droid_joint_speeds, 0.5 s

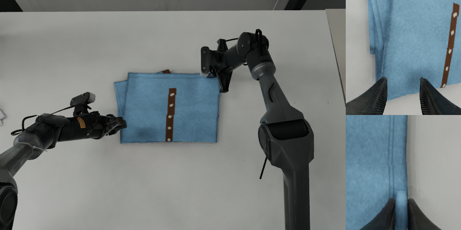R joints 10 150 -130 22 67 -90, 532 -140 27, 12 36 -93, 99 1 13, 12. L joints -5 104 -47 -73 37 45, 345 142 65, 29 -57 -77, 2 -80 60, 34. Camera 86 -18 891, 33 0 -94, 0 -100 0

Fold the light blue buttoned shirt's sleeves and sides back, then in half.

[0.00, 0.00, 0.00, 0.00, 0.00, 0.00, 1.00, -0.08, 0.35, -0.90, 0.68, 0.35, 0.31, 0.71]
